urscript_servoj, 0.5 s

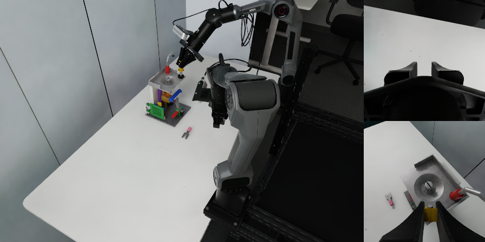R joints 16 101 -75 41 43 -70, 406 -98 240, 36 57 -74, 86 -52 2, 15. L joints -49 80 -48 -14 52 -57, 135 71 190, -3 -26 -97, -23 94 -24, 23. Camera -106 758 851, 37 -63 -69, -86 -51 0
servoj([0.2715, 1.7587, -1.3068, 0.7241, 0.7529, -1.2205]) # right
rq_move(216) # right
servoj([-0.8583, 1.4044, -0.8315, -0.2410, 0.9071, -0.9909]) # left
rq_move(195) # left

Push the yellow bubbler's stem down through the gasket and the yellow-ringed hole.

servoj([0.2722, 1.7618, -1.2890, 0.7381, 0.7384, -1.2408]) # right
rq_move(255) # right
rq_move(198) # left
